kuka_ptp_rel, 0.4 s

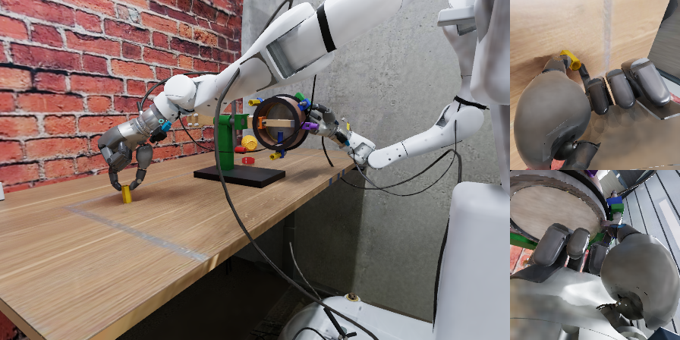R joints -72 -18 -17 -87 26 57 30, 376 -46 250, -5 97 22, -99 -1 -15, 0, tips -52 -161 220, -56 -165 222, -30 -140 134, -6 -137 139, 10 -146 127. L joints 8 34 58 -63 54 39 -41, 681 399 39, -22 27 -94, 75 66 1, 15, tips -56 158 215, -56 183 217, -28 153 120, -7 157 116, 12 161 110. Camera 28 820 242, 52 -83 -22, -85 -53 0

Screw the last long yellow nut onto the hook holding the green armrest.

L: PTP_REL {A1 -0.63, A2 1.69, A3 0.19, A4 -3.39, A5 0.81, A6 0.58, A7 -3.09}
L: GRIP(0.0)
